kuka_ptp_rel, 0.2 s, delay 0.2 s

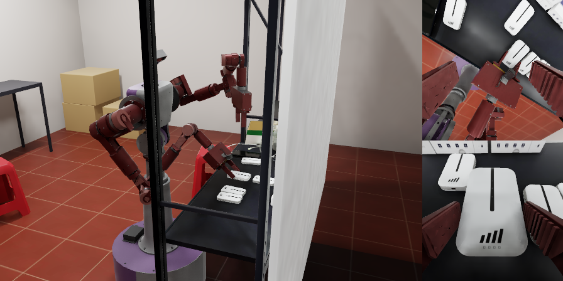R joints 118 -105 -113 -112 -24 97 17, 494 -114 57, 76 -6 -65, -7 -100 1, 63. L joints -25 108 -11 -44 -104 109 -101, 494 -29 288, 1 1 -100, 57 -82 -1, 73. Camera 938 -1681 816, -32 88 -34, 94 34 0

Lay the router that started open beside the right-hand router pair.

R: PTP_REL {A1 -1.17, A2 1.19, A3 -0.09, A4 0.31, A5 0.63, A6 -1.79, A7 0.69}
R: GRIP(21.2)
L: GRIP(72.6)
